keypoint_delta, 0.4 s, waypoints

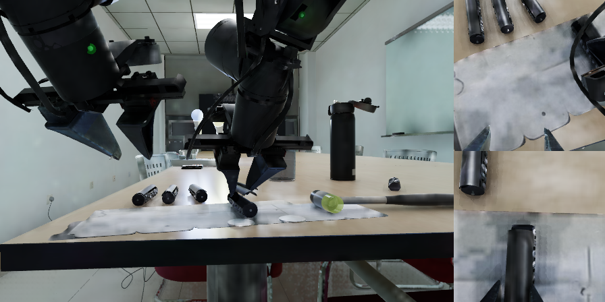R 21 59 420, -15 81 56, 98 3 21, 18. L -110 5 328, 16 71 68, 97 0 -24, 36. Camera 97, 0 2 100, 100 1 0

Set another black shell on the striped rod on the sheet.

R499502501521501504487500496 L500500500504500499495500500
